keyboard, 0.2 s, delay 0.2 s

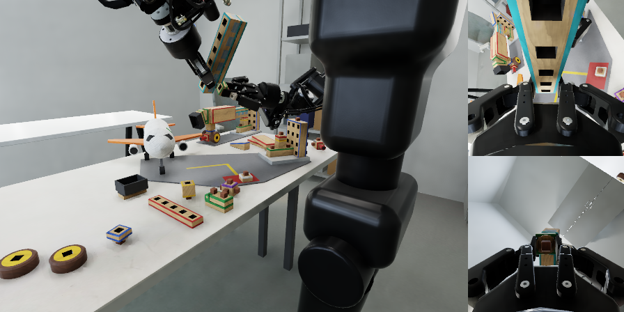R -25 36 736, -90 -15 -41, 28 54 -80, 31. L -69 10 689, 30 62 73, 48 56 -67, 32. Camera 296, 0 29 96, 100 0 0

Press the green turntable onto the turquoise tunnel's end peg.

R> a1 f2 s2 k1 x30 L> x32
